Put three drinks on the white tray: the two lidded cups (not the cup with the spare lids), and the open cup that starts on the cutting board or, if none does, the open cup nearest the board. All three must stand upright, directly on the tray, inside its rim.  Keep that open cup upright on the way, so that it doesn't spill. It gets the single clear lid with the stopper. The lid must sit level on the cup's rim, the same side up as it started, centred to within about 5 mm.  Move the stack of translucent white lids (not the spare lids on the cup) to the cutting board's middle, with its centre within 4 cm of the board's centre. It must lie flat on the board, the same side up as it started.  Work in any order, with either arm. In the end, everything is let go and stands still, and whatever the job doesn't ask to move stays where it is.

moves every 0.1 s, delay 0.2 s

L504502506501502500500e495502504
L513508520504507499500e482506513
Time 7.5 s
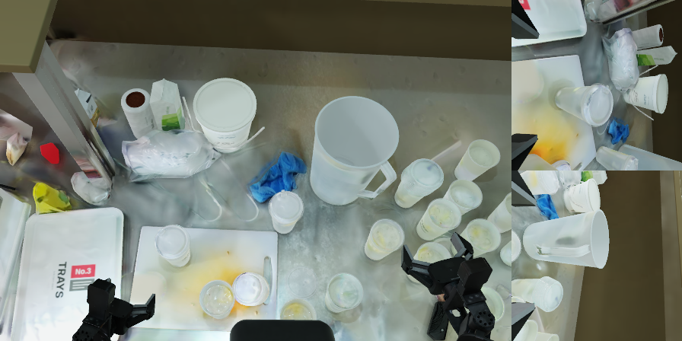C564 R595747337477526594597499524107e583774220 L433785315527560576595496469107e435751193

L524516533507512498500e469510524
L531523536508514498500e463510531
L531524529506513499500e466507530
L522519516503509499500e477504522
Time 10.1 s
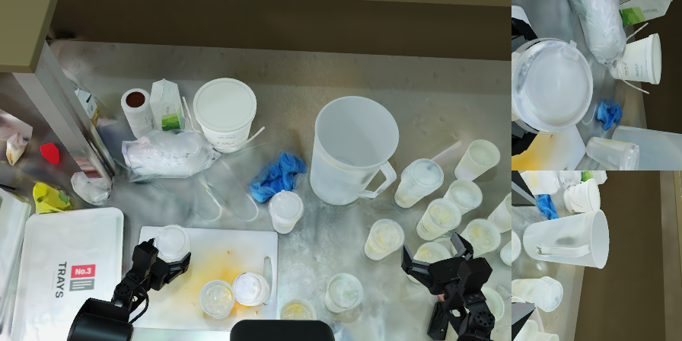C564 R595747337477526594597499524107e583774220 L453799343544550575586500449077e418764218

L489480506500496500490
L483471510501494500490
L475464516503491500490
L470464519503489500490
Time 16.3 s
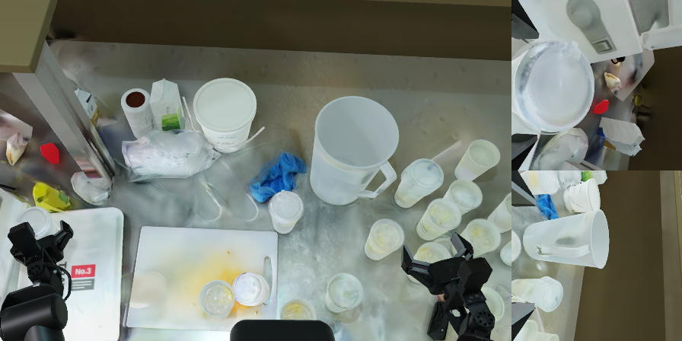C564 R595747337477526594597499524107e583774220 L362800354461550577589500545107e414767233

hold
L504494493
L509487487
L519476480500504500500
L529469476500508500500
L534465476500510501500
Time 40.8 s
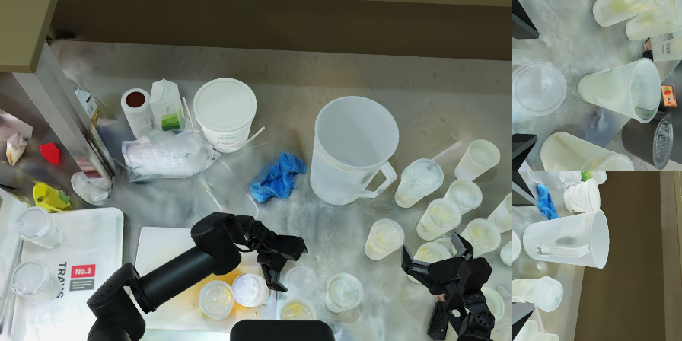C564 R595747337477526594597499524107e583774220 L533809326563570466453500412107e432764291

hold
L502506497
L505512493
L509518490
L511521490
L510518491
L509515493
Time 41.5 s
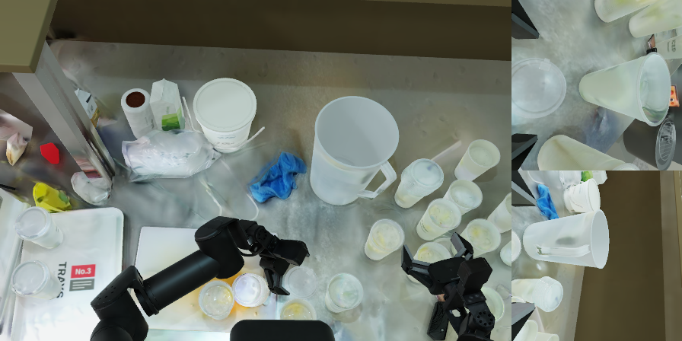C564 R595747337477526594597499524107e583774220 L536815324563571467453500412107e434765290

L506511495
L504508496
L502504498500500500494
L501503498500500501494
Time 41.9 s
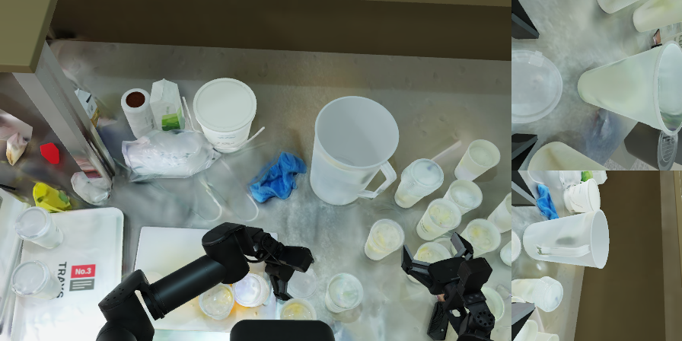C564 R595747337477526594597499524107e583774220 L538819323563570467453500412107e436766289

L501503498500501501488
L501502497499501500488
L500502497499500500488
L500502498500500500488
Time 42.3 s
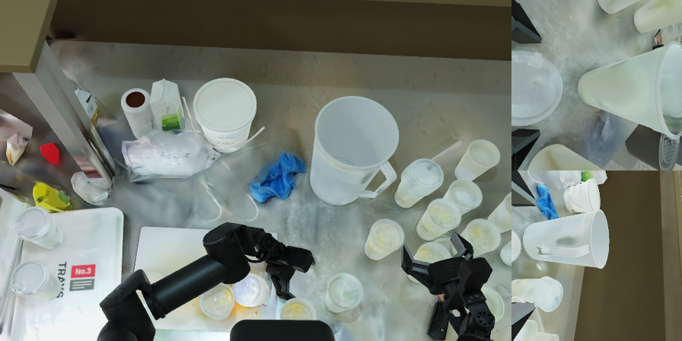C564 R595747337477526594597499524107e583774220 L538819323562571467452501412097e437767290

L500502498500500500488
L500502498500500500488
L500502498499500500494
L500502498499500500494
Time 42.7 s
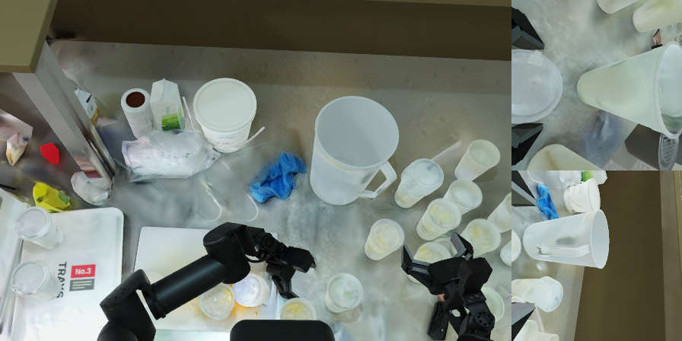C564 R595747337477526594597499524107e583774220 L539819323562571467452501412089e437767290

L497496499500499501494
L495489499500499501504
L488475503500496500500
L482465508500492499500
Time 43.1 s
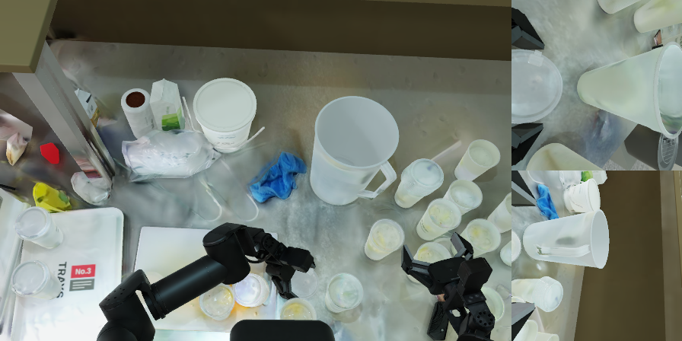C564 R595747337477526594597499524107e583774220 L538818322562571467453500412089e434766289

L476458511500490499500
L474455511500489499500
L472454513501488499500
L471454512501488500500
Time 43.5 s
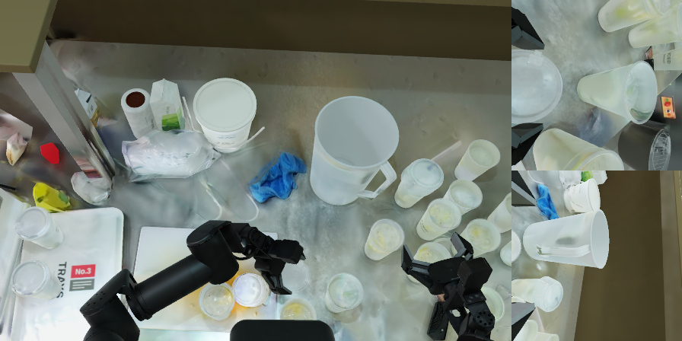C564 R595747337477526594597499524107e583774220 L529802325566571475466499406089e426764287

L470455513501487500500
L471454513501487499500
L474460512501489499500
L477465511502491499500
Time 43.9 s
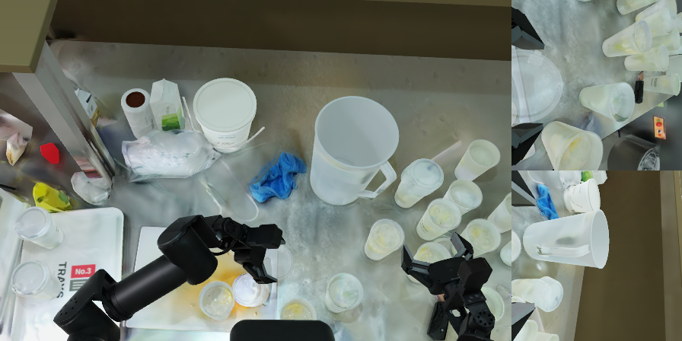C564 R595747337477526594597499524107e583774220 L516785330569571487484498401089e417760285

L487481506501495500500
L496493502
hold
hold
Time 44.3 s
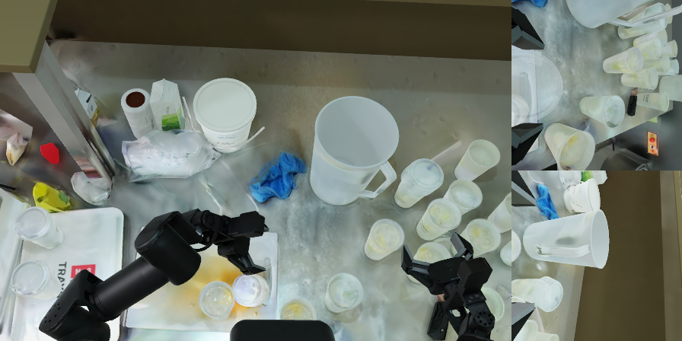C564 R595747337477526594597499524107e583774220 L510776333570571494492500400089e413758284

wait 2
L499499498500499499500e498501496
L494498496499496497500e493503488
L485497493498492495500e486504476
L476496490498489495500e480504465
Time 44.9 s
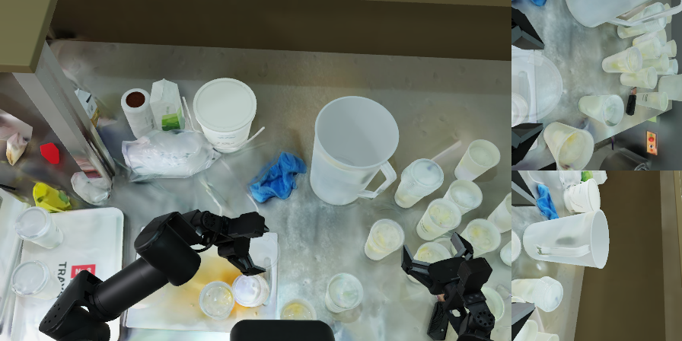C564 R595747337477526594597499524107e583774220 L510775331572569495494499400089e412758281

L470496487498487496500e476501458
L466496482499486497500e473496453
L464497478500487499500e471490451
L466498474500489502500e472484453
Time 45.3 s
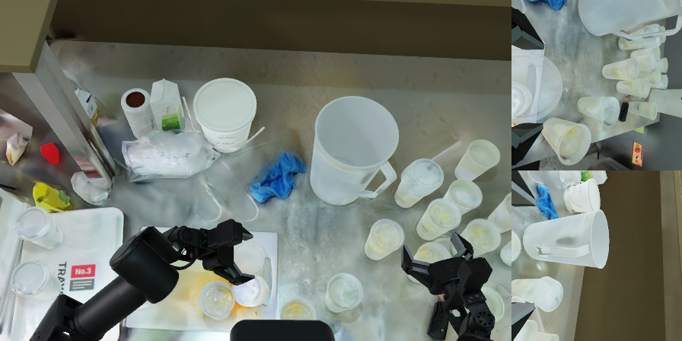C564 R595747337477526594597499524107e583774220 L501774327576565504508497400089e406759270

L469499472500490504500e474479459
L475499471501493506500e477477465
L480500474501496506500e482478473
L486500479501498505500e487482481
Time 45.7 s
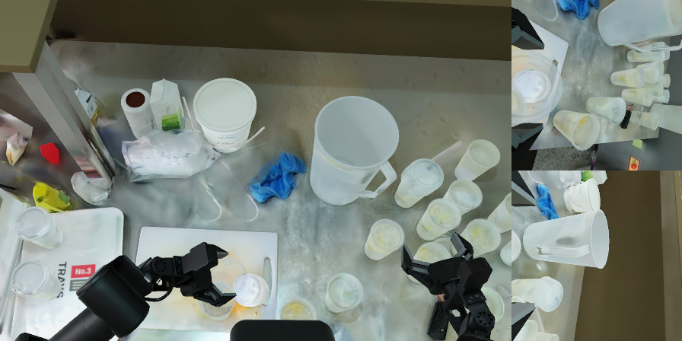C564 R595747337477526594597499524107e583774220 L490772316573566516523498403089e396753252

L492501487500498504500e492488489
L496501494e497495497
hold
hold
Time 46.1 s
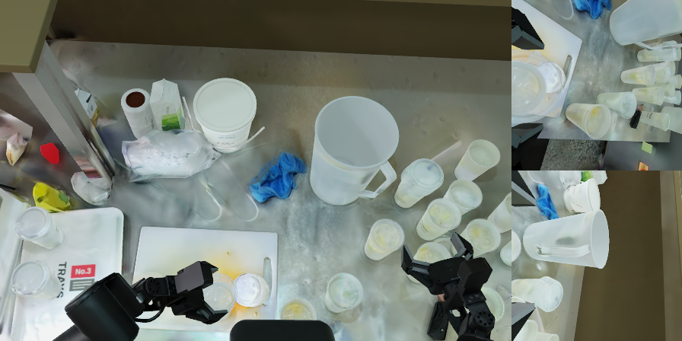C564 R595747337477526594597499524107e583774220 L485772308569570518526499404089e391747245

hold
hold
L499506499
L499513498
L498518496
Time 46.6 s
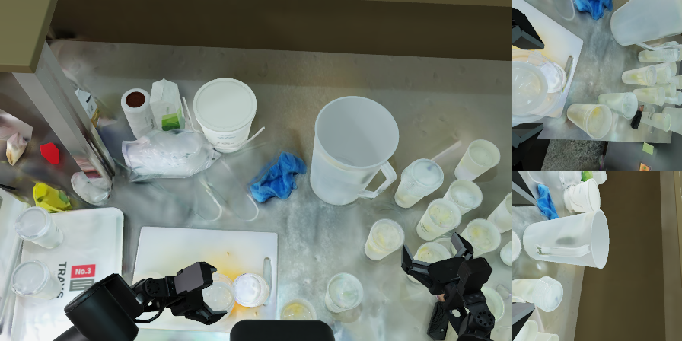C564 R595747337477526594597499524107e583774220 L485773308568571519527500404089e391746244

L499517496
L499512497e494489497
L499510499e494489500
L498510500
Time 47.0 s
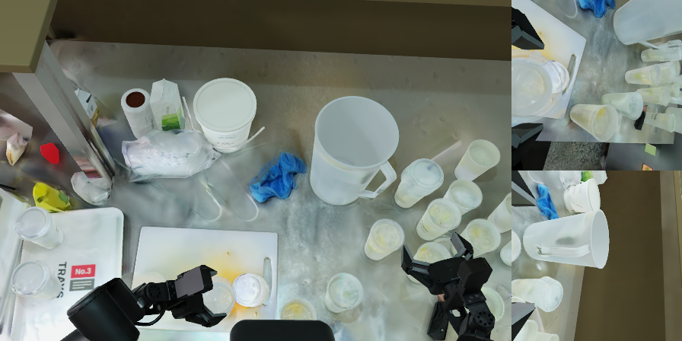C564 R595747337477526594597499524107e583774220 L485778307568570519526500404089e390743241

L499509500
L500506499
L500505500
L500505500
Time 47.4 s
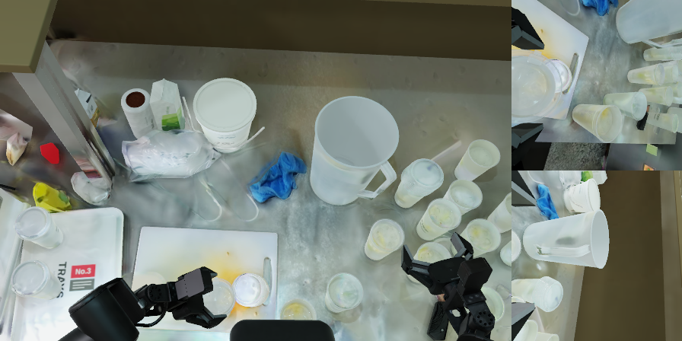C564 R595747337477526594597499524107e583774220 L485781307568571519526500404089e388741240

L499506500e495491502
L499505500e495490502
L498505500
L499505500
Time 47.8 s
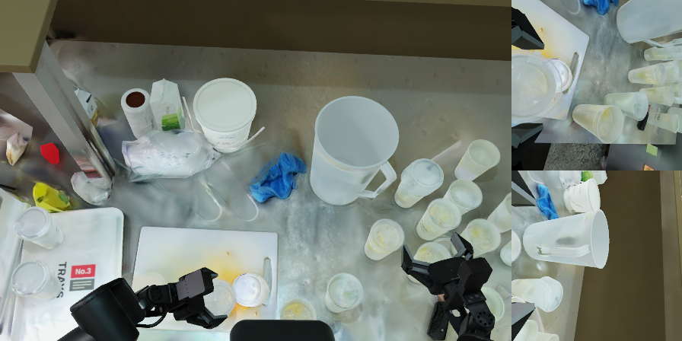C564 R595747337477526594597499524107e583774220 L485783307568571518526500404089e388739241

L500504500
L500502500
hold
hold
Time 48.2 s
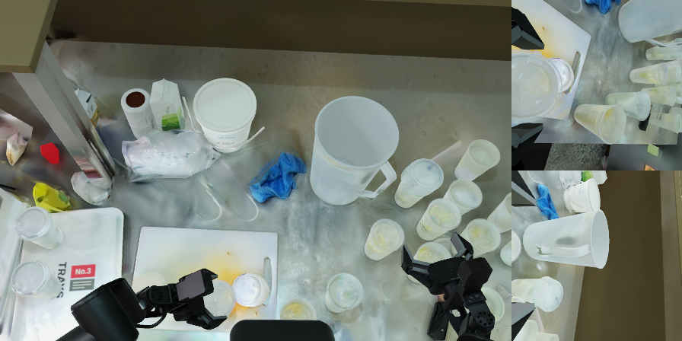C564 R595747337477526594597499524107e583774220 L485784307568571519526500404089e387739241

hold
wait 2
L500501500500500500518
L500501500500500500518
L500500500500500500514
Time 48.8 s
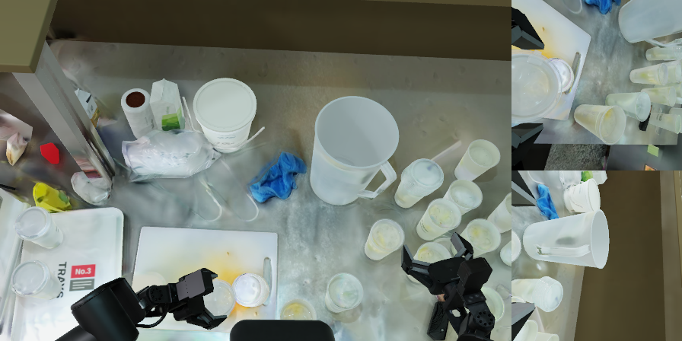C564 R595747337477526594597499524107e583774220 L485784307568571519527500404091e387739241

hold
hold
hold
hold
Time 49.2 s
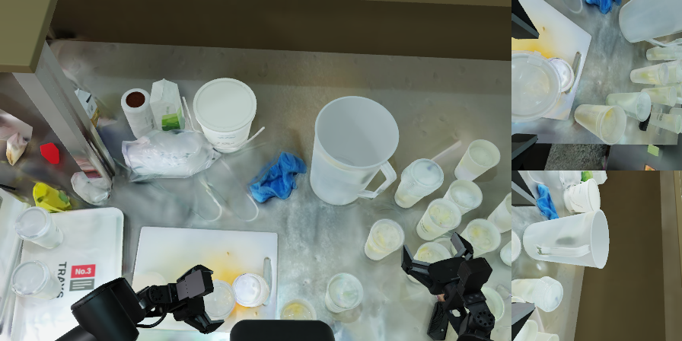C564 R595747337477526594597499524107e583774220 L485784307568571518527500404107e388738238

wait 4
L495508498501497496500
L491516497502494493500
L490528493501491490500
L493531494502489488500
L497531495501490489500
L502526497501491490500
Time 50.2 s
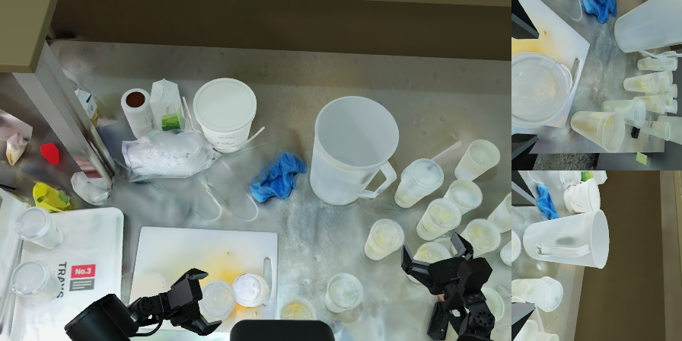C564 R595747337477526594597499524107e583774220 L482789308574561529535503406107e390738227

L504518500501494493500
L504513500500496496500
L502505501500498498460
L501502500500500499460
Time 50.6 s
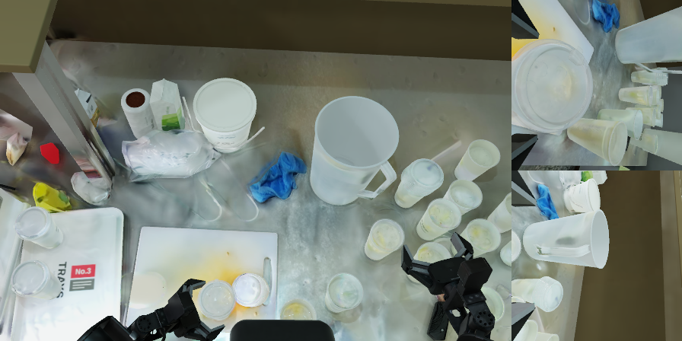C564 R595747337477526594597499524107e583774220 L483799307577550539545500411107e396741218

L500500500500500500460
L500500500500500500460
L500500500500500500460
L500500500500500500460
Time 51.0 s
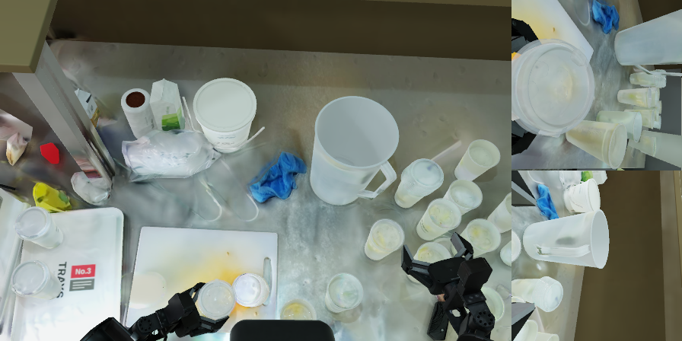C564 R595747337477526594597499524107e583774220 L483799307577550540546500411076e397742217

L500500500500500500460
L501492501
L501484503500498500490
L504467513501494500490
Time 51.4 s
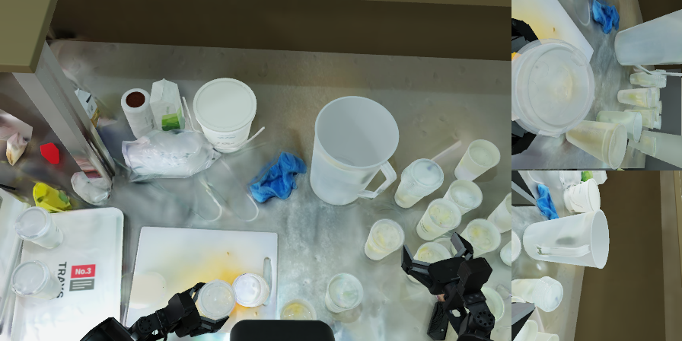C564 R595747337477526594597499524107e583774220 L483799307577550540546500411076e397742217

L508454522501491499490
L510450525502490499490
L509455525503490499490
L507471515503495499490
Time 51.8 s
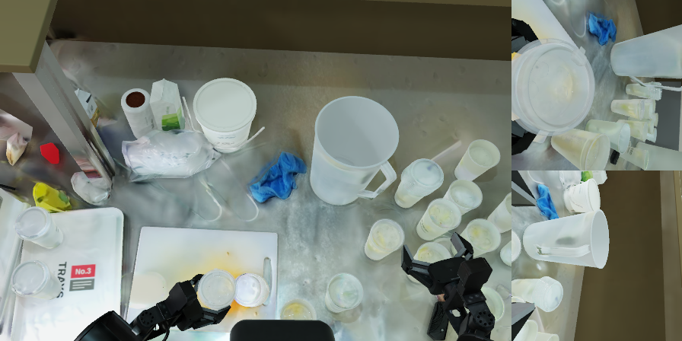C564 R595747337477526594597499524107e583774220 L484786314571552548557498418076e398744218

L504486507503499499490e499503506
L501496502
L501497500
L501497500
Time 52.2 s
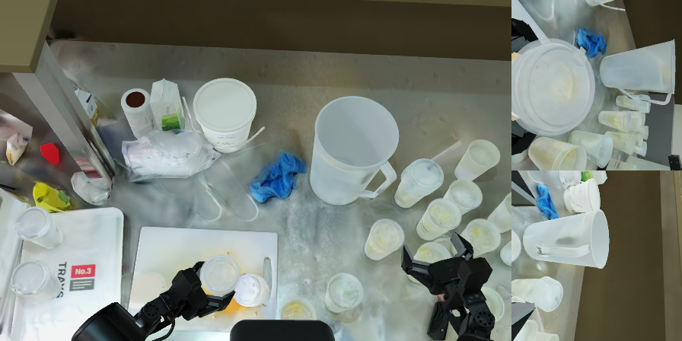C564 R595747337477526594597499524107e583774220 L486779317569551552561500420076e399748220

L501497501
L501497501
L501497501
L501497501
L501497501
L501497501
L501497500
L500498500
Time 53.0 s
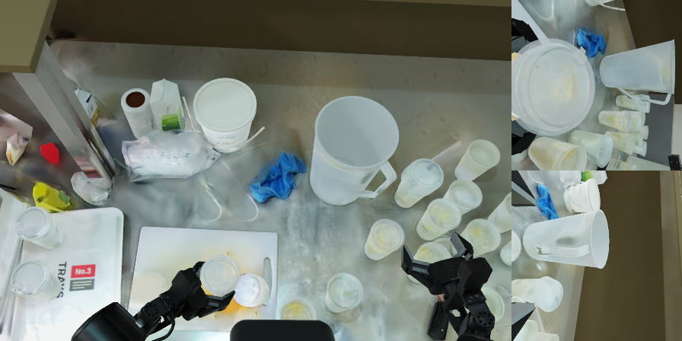C564 R595747337477526594597499524107e583774220 L486779317569551552560500420076e399748221

hold
hold
hold
L498500503500499500490e500500501
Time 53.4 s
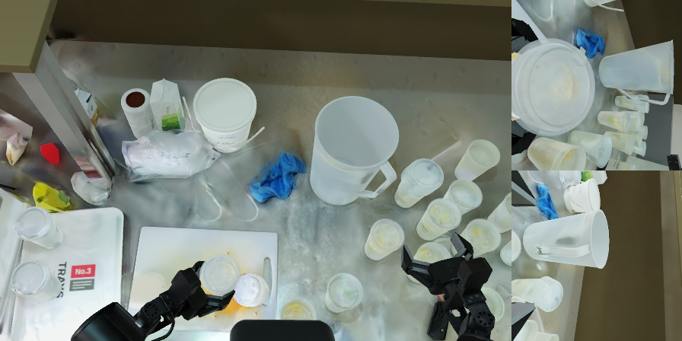C564 R595747337477526594597499524107e583774220 L486779318569550552561500420076e399748221

L492503513501495499490e500501502
L480506527501488499490e500502503
L468510538501482500490e500503504
L457511547502478500490e500504506
L445512551502473499490e500504506
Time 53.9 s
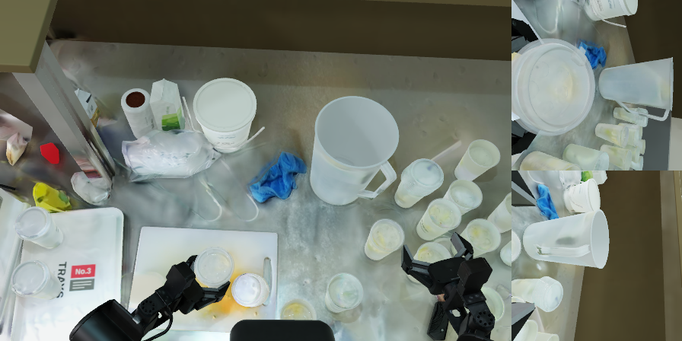C564 R595747337477526594597499524107e583774220 L478781327560549563572500431076e399748222

L432513552502469499490e500504506
L421514550501467500490e500504507
L413515544500465500490e500505508
L408513536500465500490e501504508
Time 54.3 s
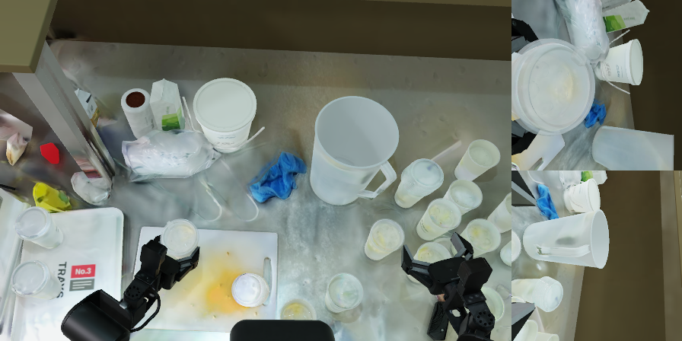C564 R595747337477526594597499524107e583774220 L451786346529547583595500467076e398749224

L408513526499466500490e501504507
L412513516499467500490e500504507
L421511507499470500490e500503506
L434510500498475500490e500503505
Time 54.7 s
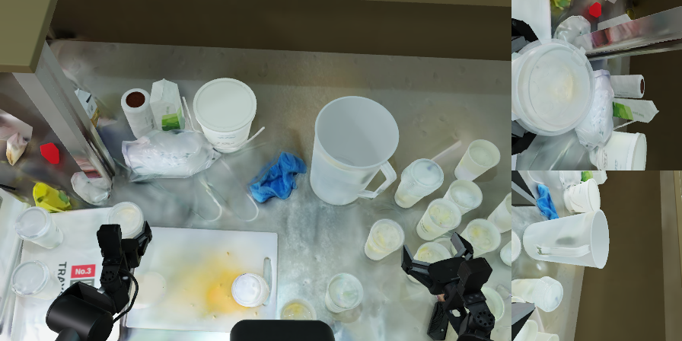C564 R595747337477526594597499524107e583774220 L414792356485548586599499517076e398751227

L451507498498482500490e500502504
L471503499499489500490e500501503
L487500500500495501490e500501502
L496499501
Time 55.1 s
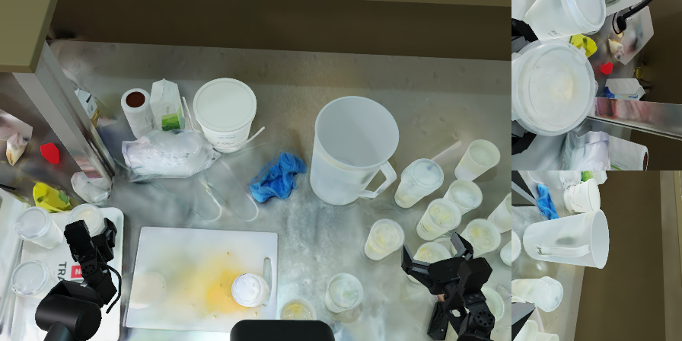C564 R595747337477526594597499524107e583774220 L395796354464551578591500542076e398752228

hold
hold
hold
hold
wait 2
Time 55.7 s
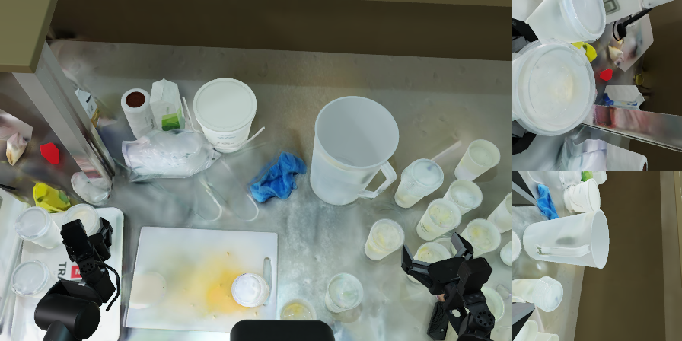C564 R595747337477526594597499524107e583774220 L393796354462550578590500544076e399752229

hold
L500504500
L500507500
L501508500
L501506500
L501506500
